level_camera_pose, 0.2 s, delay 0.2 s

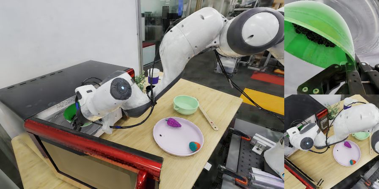R -298 417 440, -69 66 29, -7 34 -94, 6. Camera 554, 0 53 85, 100 0 0
R426604360431566529493534406006

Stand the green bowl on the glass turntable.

R422611360431566529494534406000
